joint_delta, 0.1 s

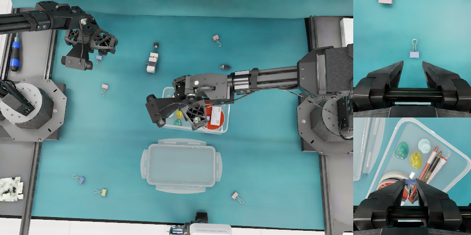R joints -2 23 4 0 62 -27, 12 -23 66, -1 1 -100, 90 43 0, 17. L joints 48 0 44 0 47 147, 205 282 41, 0 0 -100, 16 99 0, 36. Camera -237 -1 969, 24 1 -97, 4 -100 0

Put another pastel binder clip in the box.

R500528521500460501483 L500542520501446503501
